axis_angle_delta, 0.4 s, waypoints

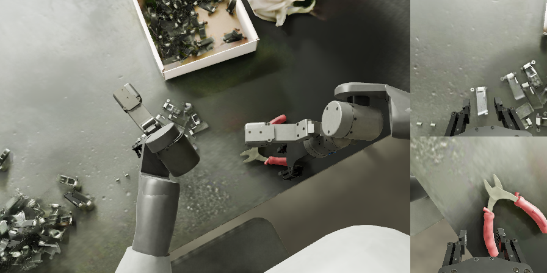R 265 -216 59, 12 22 -97, 87 -48 0, 47. L 460 27 38, 49 8 -87, 17 -98 0, 38. Camera 145 41 885, 29 -15 -95, -46 -89 0

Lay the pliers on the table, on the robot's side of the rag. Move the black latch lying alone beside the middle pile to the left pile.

right position: 0.7 -1.7 -2.3; rotation: -0.70 -0.14 -0.70 0.3; gripper: 4.6
left position: 0.0 0.0 -0.9; rotation: -0.71 -0.37 -0.59 0.1; gripper: 3.8
